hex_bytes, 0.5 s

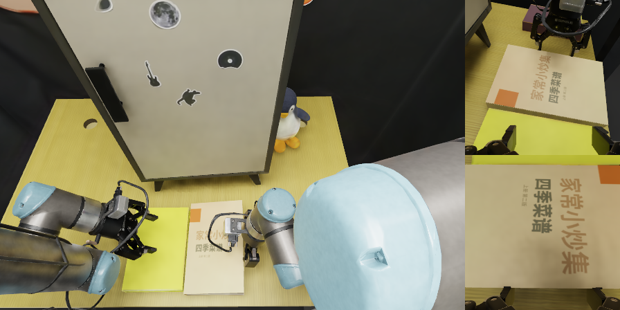R 31 864 232, -19 98 0, 0 0 100, 85. L -214 767 233, 65 76 -1, 13 -12 -98, 87. Camera 918, -1 84 53, 100 1 0

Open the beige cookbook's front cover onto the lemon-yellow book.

8AE8097C180BAB880406F85980980C8137FA90D007
